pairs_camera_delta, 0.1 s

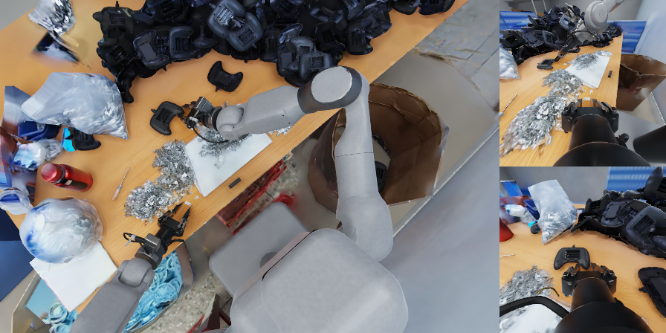R -252 -200 1224, -68 -23 70, 47 -86 18, 32. L -218 135 1160, 35 -58 74, 90 43 -8, 28. Camera 1906, 0 -20 -98

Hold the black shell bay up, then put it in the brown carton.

R: position x=+0 y=+0 z=+0 rotation rx=+0.0 ry=-0.1 rz=+0.0 grip=-11 | L: position x=+1 y=+1 z=+1 rotation rx=-0.5 ry=-0.1 rz=-0.4 grip=-5
